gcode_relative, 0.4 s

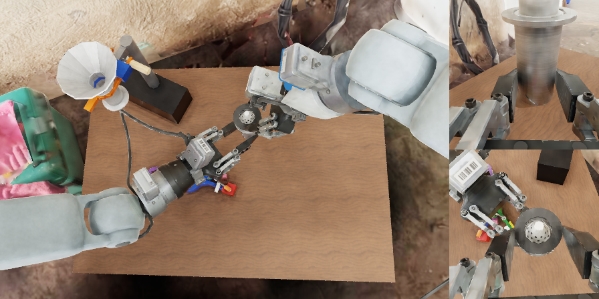R 393 -160 274, 10 58 -81, 99 -16 1, 48. L 395 -157 192, 61 -78 -17, -79 -61 0, 34. Camera 147 -199 967, 26 11 -96, 3 -99 -11

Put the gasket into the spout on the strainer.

T1 G91 G1 X0.0 Y-0.3 Z-9.2 A0.0 B0.0 C0.0 S40.8
T2 G91 G1 X0.0 Y0.0 Z0.0 A0.0 B0.0 C0.0 S19.8
